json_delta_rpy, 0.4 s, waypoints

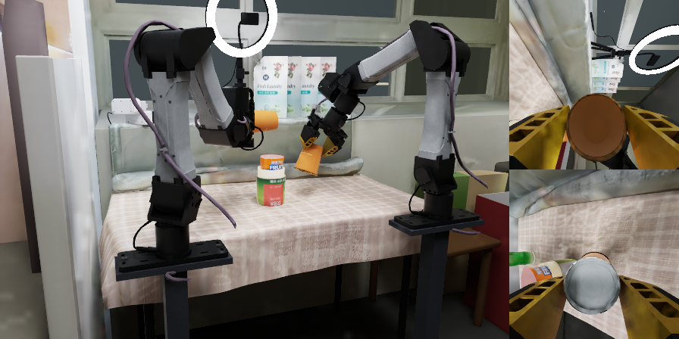R 352 -165 138, 38 39 -84, 6 -92 -39, 58. L 347 55 226, 91 -40 -1, 2 1 100, 69. Camera -745 411 353, 92 -33 -22, -33 -94 0

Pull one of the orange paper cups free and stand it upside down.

{"right": {"position": {"x": 10.2, "y": -4.5, "z": -26.5}, "rotation": {"roll": -20.9, "pitch": -2.3, "yaw": 0.6}, "grip": 0.60}, "left": {"position": {"x": -0.1, "y": 0.1, "z": -0.2}, "rotation": {"roll": -0.1, "pitch": 0.1, "yaw": 0.0}, "grip": 0.72}}
